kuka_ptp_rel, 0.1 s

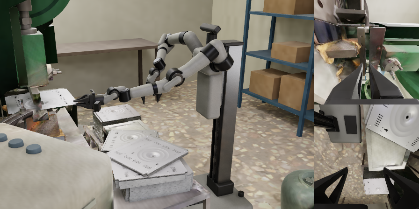R joints -54 74 -75 -142 -6 57 -57, 293 -183 15, -1 1 -100, 100 0 -1, 89. L joints -47 -15 10 -33 88 -6 -9, 786 102 166, 100 -1 1, -1 0 100, 15. Camera 942 1624 695, -34 -88 -34, -93 36 0

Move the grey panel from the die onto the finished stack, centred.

L: PTP_REL {A1 0.02, A2 -0.05, A3 0.15, A4 -0.01, A5 -0.16, A6 0.04, A7 0.01}
L: GRIP(13.9)
